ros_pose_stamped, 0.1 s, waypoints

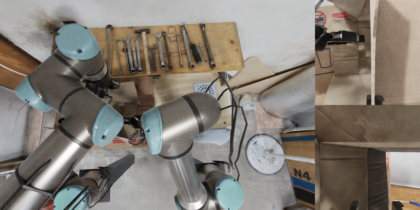R 333 178 149, 13 87 -48, 5 48 87, 44. L 430 162 441, 2 14 -99, 18 97 14, 4. Camera 216 -36 1024, 22 -1 -97, -5 -100 0
right_pose: {position: {x: 0.3326, y: 0.1784, z: 0.1491}, orientation: {x: 0.053, y: 0.860, z: 0.506, w: 0.044}}
right_gripper: {position: 0.0436}
left_pose: {position: {x: 0.4302, y: 0.1624, z: 0.4409}, orientation: {x: 0.089, y: 0.994, z: 0.069, w: 0.004}}
left_gripper: {position: 0.0040}

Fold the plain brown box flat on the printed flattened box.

right_pose: {position: {x: 0.2775, y: 0.0811, z: 0.1391}, orientation: {x: 0.056, y: 0.867, z: 0.493, w: 0.047}}
right_gripper: {position: 0.0393}
left_pose: {position: {x: 0.4309, y: 0.1624, z: 0.4414}, orientation: {x: 0.089, y: 0.994, z: 0.069, w: 0.003}}
left_gripper: {position: 0.0000}
